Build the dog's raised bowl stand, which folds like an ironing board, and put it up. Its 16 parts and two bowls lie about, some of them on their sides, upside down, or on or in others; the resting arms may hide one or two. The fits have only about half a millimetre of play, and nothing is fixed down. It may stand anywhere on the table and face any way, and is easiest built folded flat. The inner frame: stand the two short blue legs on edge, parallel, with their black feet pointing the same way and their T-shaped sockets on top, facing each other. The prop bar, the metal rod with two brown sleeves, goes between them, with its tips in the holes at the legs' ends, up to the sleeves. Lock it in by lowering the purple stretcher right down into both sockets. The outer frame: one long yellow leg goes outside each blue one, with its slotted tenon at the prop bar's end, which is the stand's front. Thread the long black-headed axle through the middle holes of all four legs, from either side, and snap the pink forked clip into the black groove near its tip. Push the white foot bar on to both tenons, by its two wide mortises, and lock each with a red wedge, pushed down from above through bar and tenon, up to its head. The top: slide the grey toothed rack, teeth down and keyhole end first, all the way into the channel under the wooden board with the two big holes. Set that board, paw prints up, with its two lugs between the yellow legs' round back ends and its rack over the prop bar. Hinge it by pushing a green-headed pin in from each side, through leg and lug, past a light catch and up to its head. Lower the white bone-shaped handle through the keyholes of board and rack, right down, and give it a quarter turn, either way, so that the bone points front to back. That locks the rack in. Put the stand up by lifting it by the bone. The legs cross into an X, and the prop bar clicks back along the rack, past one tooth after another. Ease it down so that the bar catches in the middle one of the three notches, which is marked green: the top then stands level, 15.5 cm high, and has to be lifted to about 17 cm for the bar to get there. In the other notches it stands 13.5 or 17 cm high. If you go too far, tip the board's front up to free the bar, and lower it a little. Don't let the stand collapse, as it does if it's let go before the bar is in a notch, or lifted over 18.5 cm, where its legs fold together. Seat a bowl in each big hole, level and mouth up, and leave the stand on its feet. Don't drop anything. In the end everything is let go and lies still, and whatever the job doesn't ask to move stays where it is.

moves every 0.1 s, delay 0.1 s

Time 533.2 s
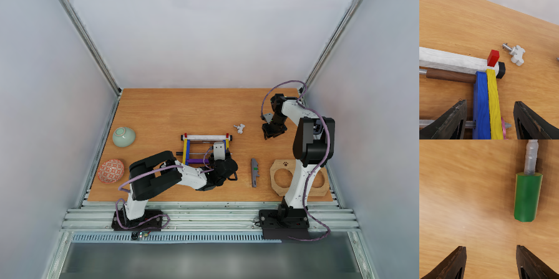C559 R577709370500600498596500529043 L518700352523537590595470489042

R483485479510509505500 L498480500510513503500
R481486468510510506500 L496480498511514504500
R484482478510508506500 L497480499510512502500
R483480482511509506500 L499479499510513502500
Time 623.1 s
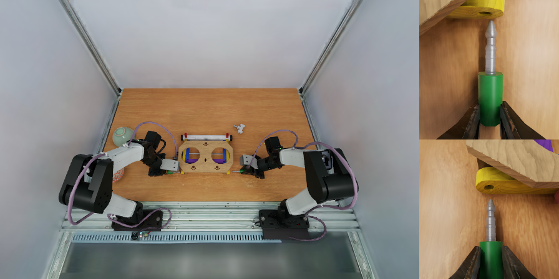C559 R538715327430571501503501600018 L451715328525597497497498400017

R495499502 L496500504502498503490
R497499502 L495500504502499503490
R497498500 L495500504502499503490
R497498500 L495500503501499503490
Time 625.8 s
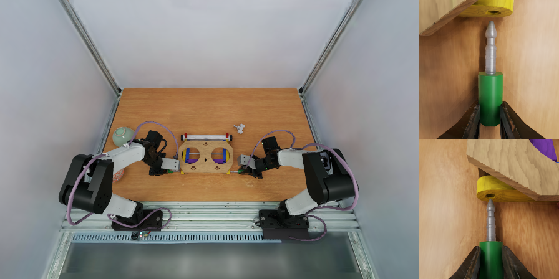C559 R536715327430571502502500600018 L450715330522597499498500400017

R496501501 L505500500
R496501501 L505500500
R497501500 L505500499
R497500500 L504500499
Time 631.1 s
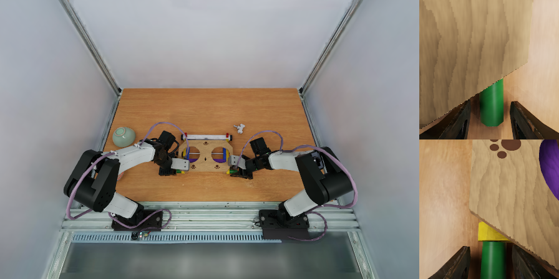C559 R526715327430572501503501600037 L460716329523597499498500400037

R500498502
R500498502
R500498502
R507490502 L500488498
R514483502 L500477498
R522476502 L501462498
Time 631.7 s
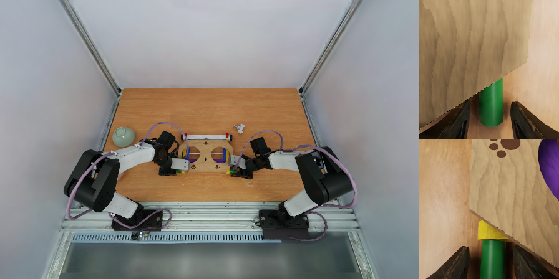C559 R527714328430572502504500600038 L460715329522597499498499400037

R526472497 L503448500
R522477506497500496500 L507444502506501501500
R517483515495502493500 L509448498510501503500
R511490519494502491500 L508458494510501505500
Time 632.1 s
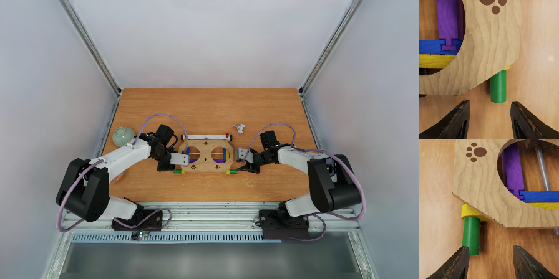C559 R533704335430571507506496600038 L463701331524597506497507400037

R510500523492505488500 L510464496513500507506
R511508525490507484500 L512467501515498507506
R511509531490509482500 L516468505517497507500
R510508535491511481500 L519469505519496506500
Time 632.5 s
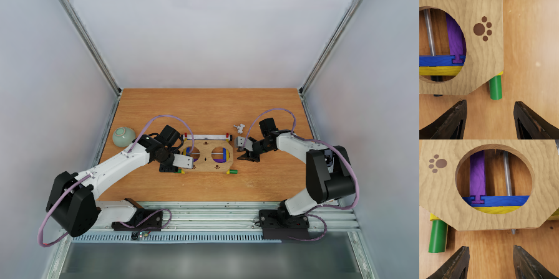C559 R534701345435576508508497600038 L467694328520597514491516402042

R511508535491513481500 L521471506521496505500
R510509533490513481500 L523472506522495505500
R509509532490513481500 L526474506523495504500
R509509533490513480500 L529475507524494502500
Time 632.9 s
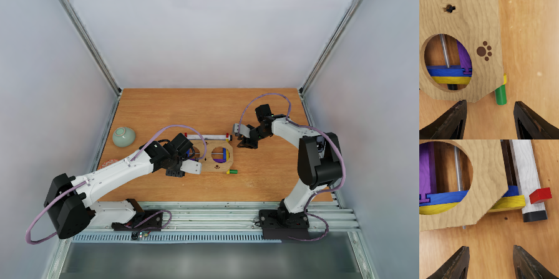C559 R535700363448584512518498598038 L475689325514594529485531406042

R509509532490513480500 L531477506525494501500
R510508532490513480500 L531481505525494501500
R510509531490513480500 L532483505525494501500
R511509529490513480500 L532483505525494501500
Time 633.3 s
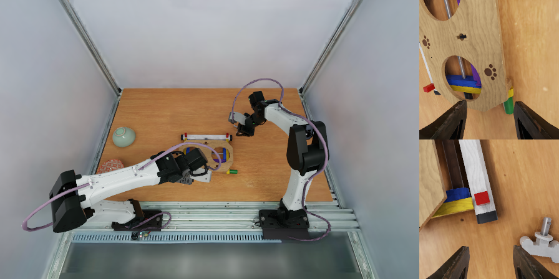C559 R536699378460591513527498596038 L484688322511588546480547414042

R511509529490514480500 L533482504525494500500
R511508528489514479500 L534482502526494499500
R511508527489514479500 L533482501526495499500
R511509511490511483500 L537482498528495499500
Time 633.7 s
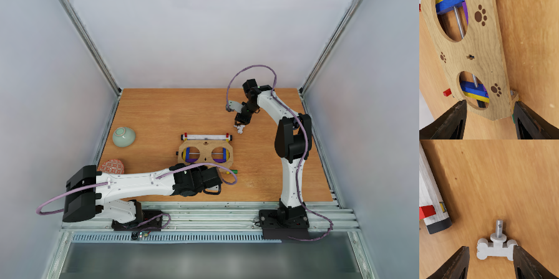C559 R536698394474595515537496593038 L493688318508579561476561425042

R512511493490507487500 L541481496531496499500
R512511480490505490500 L533480499526496497500
R508507484493504492500 L530481499526496498500
R506506489495503493500 L527479500525496497500
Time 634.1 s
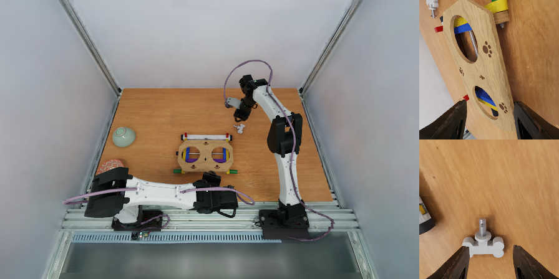C559 R538700395480598510540499591038 L503689314507566575471573438042

R505505491496503494500 L530478498525497498500
R503504493497502495500 L521481498520498499500
R501503496499501497500 L515481499519498499500
R501503499 L512480501518498499500
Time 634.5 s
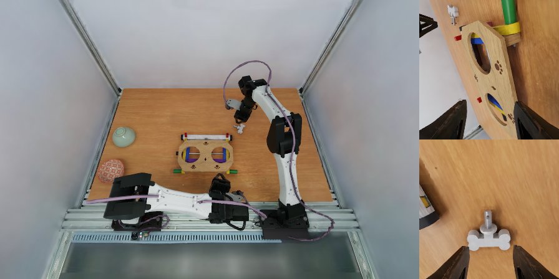C559 R539700393485599508542499591038 L511688312507555583471581449042

R501502500 L514480500517498499500
R501502500 L514483498516499500500
R500502500 L512483498515500500500
R500502500 L510482499514500499500
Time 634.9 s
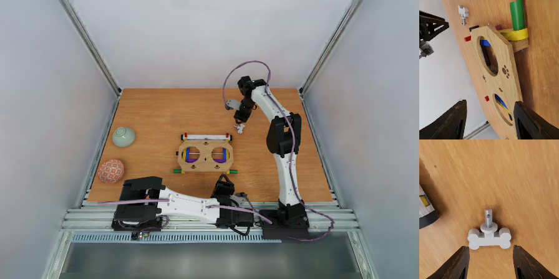C559 R539700393486599508542499591038 L514688311506548587471585455042

R500502500 L510482499514500499500
R500502500 L512482499514500499500
L511483499513500499500
L507484500511500499500
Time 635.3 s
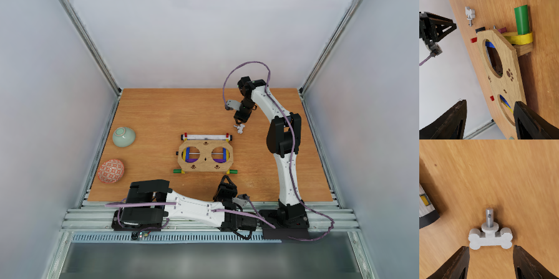C559 R539701392486599507542499591038 L517688310506543590470587461042

L504483501509500499500
L504482502509500499500
L505483502508500498500
L505483501508500498500
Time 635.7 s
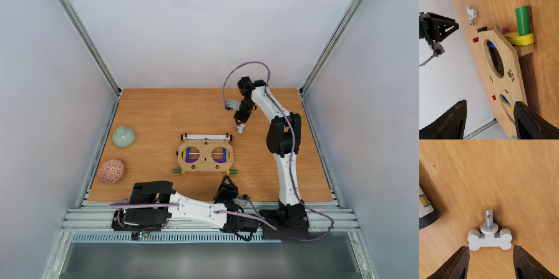C559 R539701393486599508542499591038 L517687310506541591470588463042

L504486501507500499500
L502490501506501500500
L500495501504501500500
L499498501
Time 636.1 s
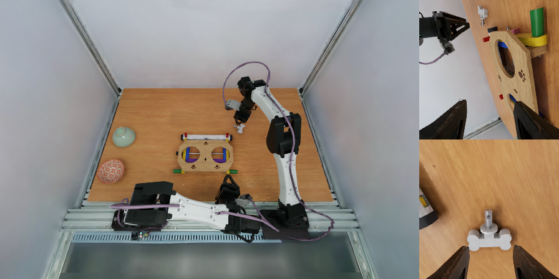C559 R539701393486599508542499591038 L519684310507535593471590468042

hold
hold
L499502500
L499502500
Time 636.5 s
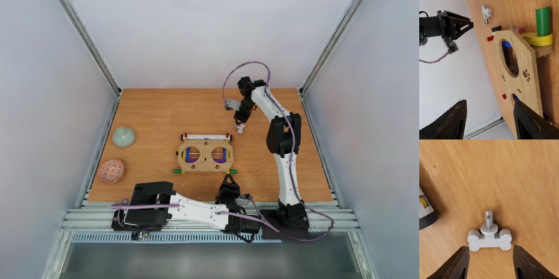C559 R539701393486599508542499591038 L519683310507534594471591469042

L498502500
hold
hold
hold
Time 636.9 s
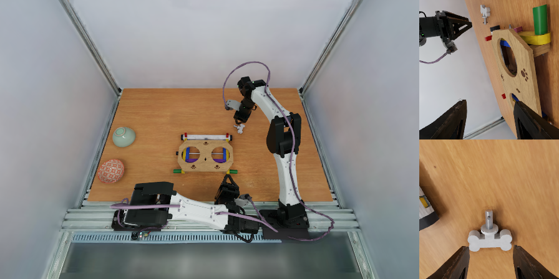C559 R539701393486599508542499591038 L518684310507534594470590469042

L500498500
L500498500
L500498500
hold
hold
L500498500
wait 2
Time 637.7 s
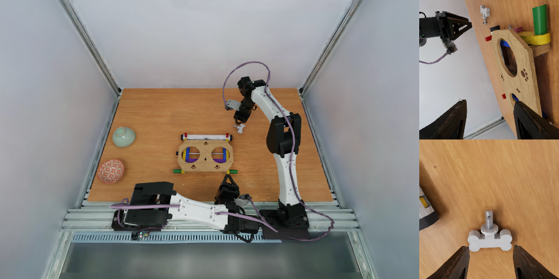C559 R539701393486599508542499591038 L518684310507534594470590469042

hold
hold
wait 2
R498511500500499500500
R496520501499497499500
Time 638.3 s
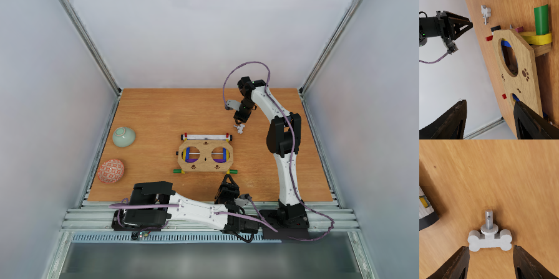C559 R539702393486599507542499591038 L518683310507534594471590469042

R495522502
R494522505501497500500
R493526505
R493529503
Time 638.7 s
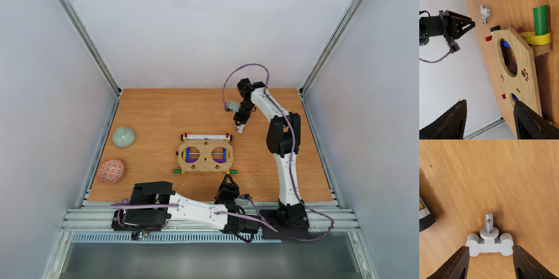C559 R539705393486599507542499591038 L518684310507535594471590469042

R493525503
R493523503
R493522501
R493522501
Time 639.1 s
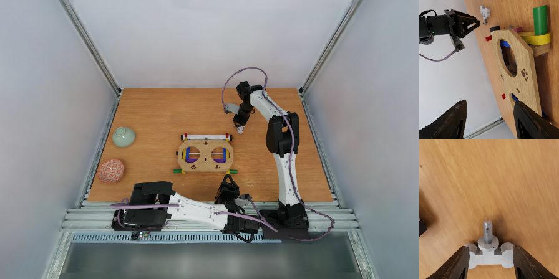C559 R538708393486599508541499591038 L518684310507535594471590469042

R493523501
R494524501
R494521500
R495518499
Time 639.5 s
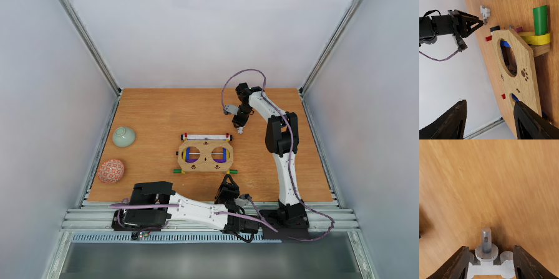C559 R538712394486599508541499591038 L518684310507535594471590469042

R495515499
R495513499
R495513499
R496512498
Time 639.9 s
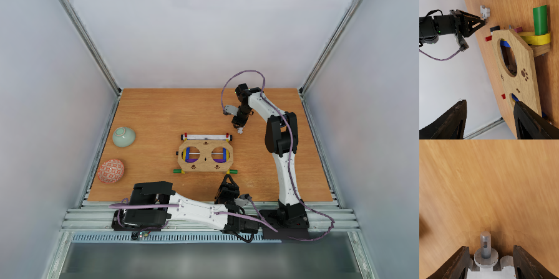C559 R537713394485599508541499591038 L518684310507535594471590469042

R498508499
R500503500
hold
R501498501
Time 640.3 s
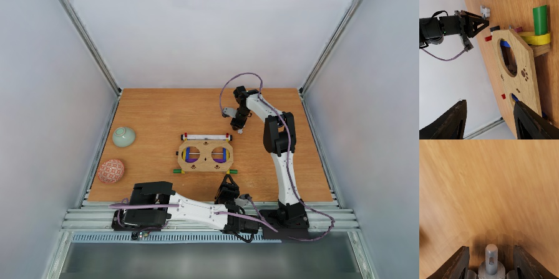C559 R536716393486599506540500592038 L518684310507535594471590469042

R501498501
R501498500
R501498500
R501498500
hold
hold
R501498500
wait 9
R500498500500500500463
R500498500500500500463
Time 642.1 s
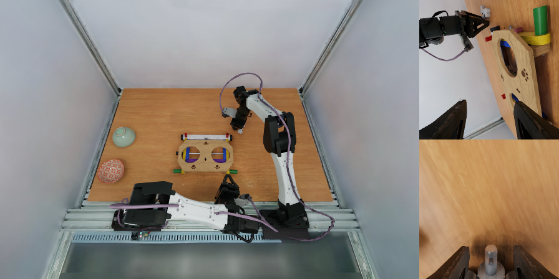C559 R536716393486599506540500592030 L518684310507535594471590469042

R500498500500500500479
R500498500500500500493
R500498500501500500493
R500498500500500500493
R500488500 L501505514
R500477500 L501510528500499500500
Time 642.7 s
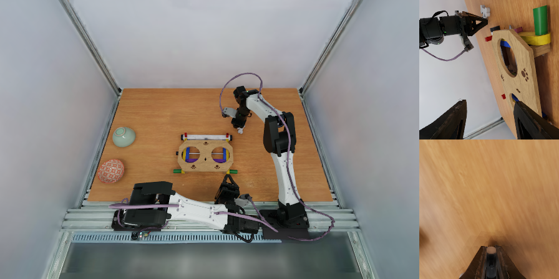C559 R536716393486599506540500592008 L518684310507535594471590469042

R500476501 L501510527
R500466494500502500493 L497508521
R502462484499505501493 L500503508
R502462481498506501493 L499503500
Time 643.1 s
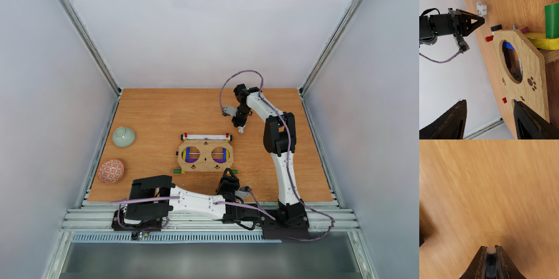C559 R537712391487599503540502592008 L520686318505534594472591468042

R503459472496510501493 L496503499
R502463466493513501493 L494503499
R503471457489515501493 L494503499
R501474453487517501493 L495503500
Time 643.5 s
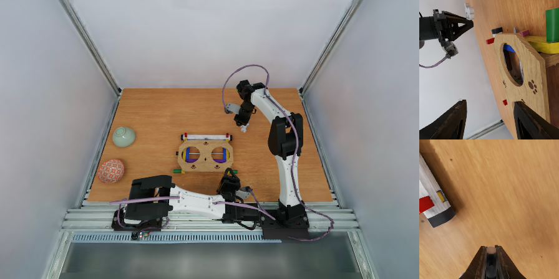C559 R539701385487599503546504589008 L519686318506534594472591469042

R499475451486517502493 L498502500
R497475451487518502493
R492477450487518502493
R488480449486518502493
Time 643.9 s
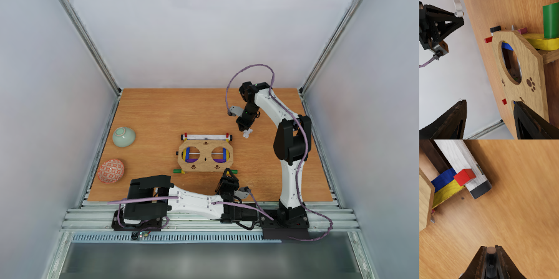C559 R540695373486599494558513580009 L519686318506535594471590468042

R484483449486518502493
R479490450486518502493
R475495451486519501493
R472497454486519501493
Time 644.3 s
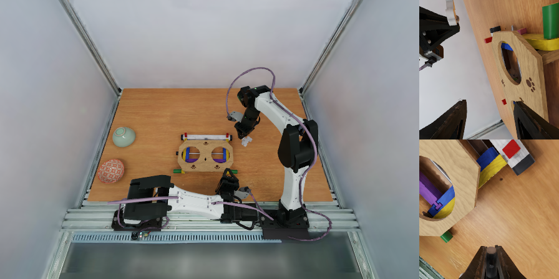C559 R536690359484598485568522570009 L519686318506535594471590468042

R468500457486519501493
R466503460487520501493
R467504464488519502493
R474502475491516502493
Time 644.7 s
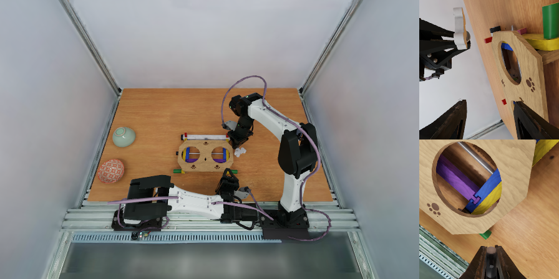C559 R527692343482595473578530554009 L519686318506535594471590468042

R476501482493515502493
R478500486495513502493
R479501485495512502493
R480501485495510502493
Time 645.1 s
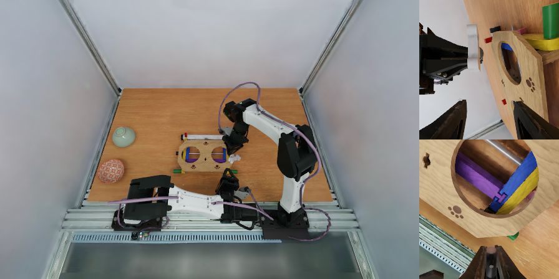C559 R521693338479593470583533544009 L519686318506535594471590468042

R483499488496509502493
R485499491497508502493
R487499492497507502493
R487499492497506502493
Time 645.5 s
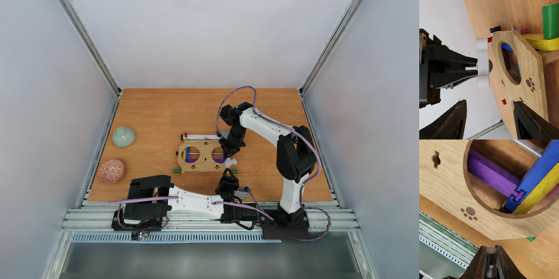C559 R518694335477592468586535538009 L519686318506535594471590468042

R487499492497506502493
R488499491497506502493
R490499493498505502493
R492498495499504502493
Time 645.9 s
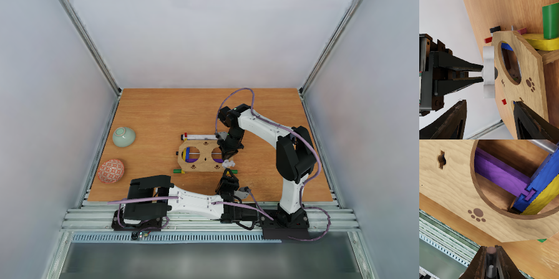C559 R516695333476591467587536534009 L519686318506535594471590468042

R493497497499503502493
R494497498
R494497497
R495497497
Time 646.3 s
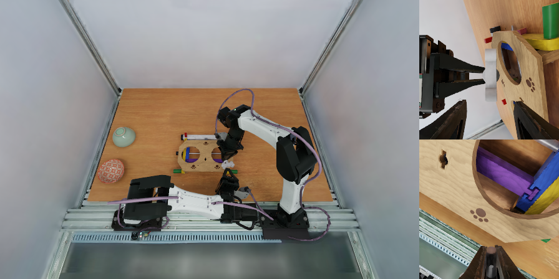C559 R516694333475591467587536533009 L519686318506535594471590468042

R495497498
R496498499
R498499500
hold
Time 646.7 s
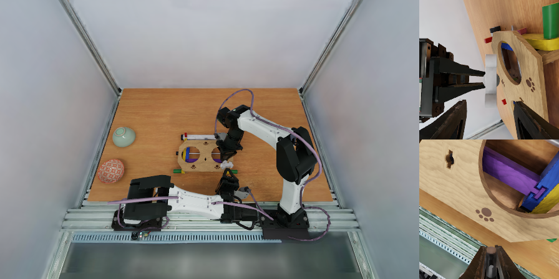C559 R514694333474590467587537531009 L519686318506535594471590468042

hold
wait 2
L501504508498499499500
L502507515496499499500
L503508516495499498500
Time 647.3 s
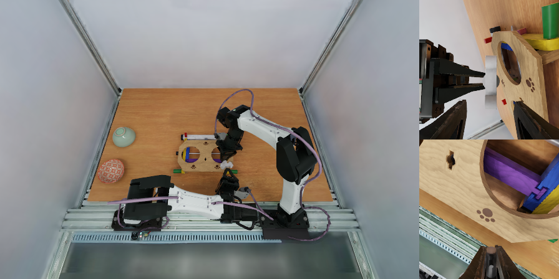C559 R514694333473590467587537531009 L519687318506536593470590467042

L503507518496499498500
L505505516498500498500
L506504513
L506502510
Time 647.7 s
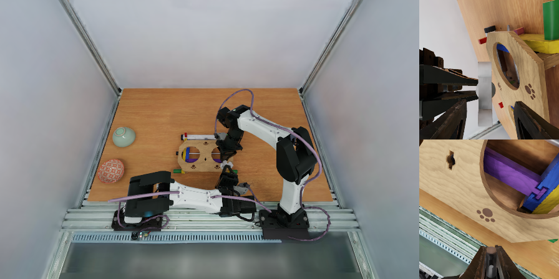C559 R514694333473590467587537531009 L519690323505538592470589465042

L505501510499500497500
L505501510499500497500
L503503511
L503503512
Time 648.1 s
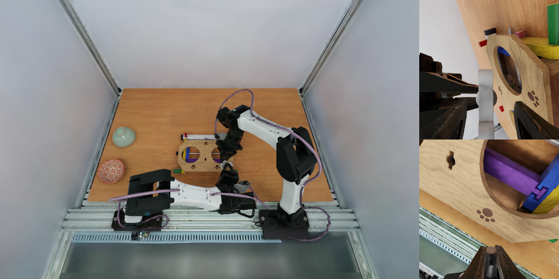C559 R514694333473590467587537531009 L519691326505539592470589465042

L503502510
L504500507
L504500504
L503500503
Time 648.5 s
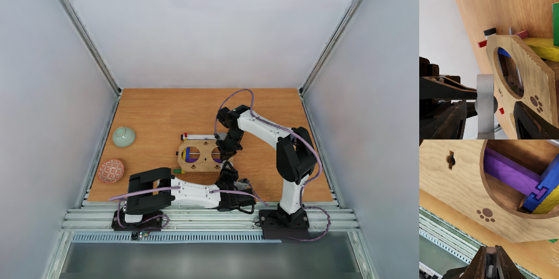C559 R514694333473590467587537531009 L519691327505539592470589464042

L502500503
L502500502
L501500502
hold
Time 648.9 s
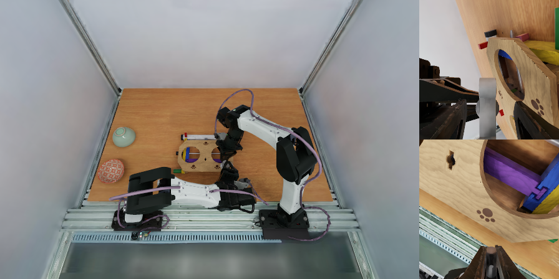C559 R514694333473590467587537531009 L520691328506539592472589464042

hold
hold
hold
L500500500500500500460
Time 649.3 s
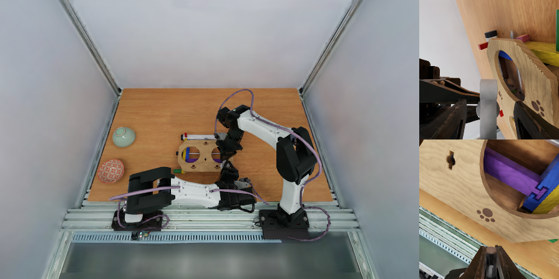C559 R514694333473590467587537531009 L520691328506539592472589464042

L500500500500500500460
L500500500500500500475
L500501499500500500490
L500501499500500500490
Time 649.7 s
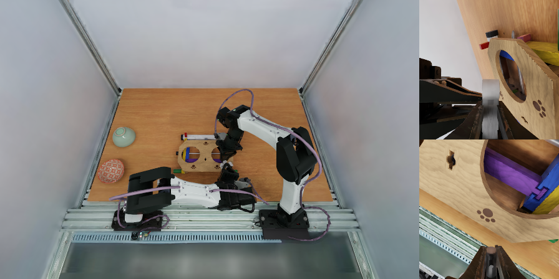C559 R514694333473590467587537531009 L520691328506539592472589464011

L500501499500500500490
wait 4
R500500500501500500531
R500500500501500500531
R500500500500500500527
hold
hold
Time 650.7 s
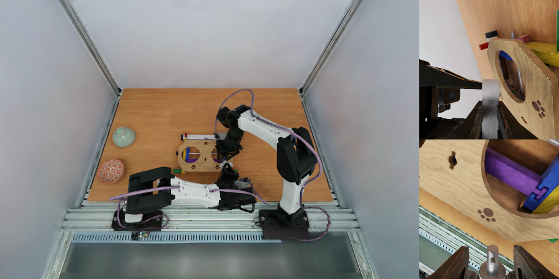C559 R514693333473590467587538531039 L520691328506539592472589464011

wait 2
R504492504
R507483508
R510474511
R512470512
R515477514498499499500
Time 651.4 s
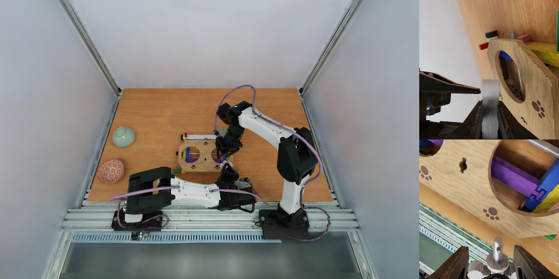C559 R514687336471591470586539532039 L520691328506539592473589464011

R515485515497499500500
R511498512496497506500 L496499503493500497490
R507510509495495513500 L492497505486501494490
R502517505494493519500 L489495506480501491490
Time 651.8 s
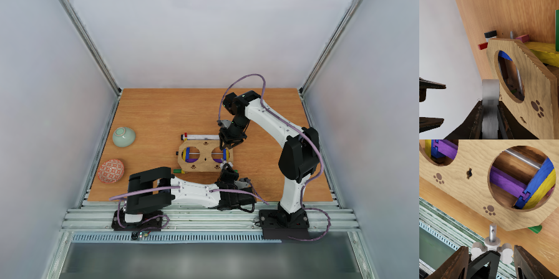C559 R517681342466590472584542534039 L519692328506542590472588461011

R497519503494492523500 L488490508477501488490
R493518504496491527500 L491488507475502486490
R490516506498491529500 L492493504474503487490
R490517507498492530500 L492498502473504488490
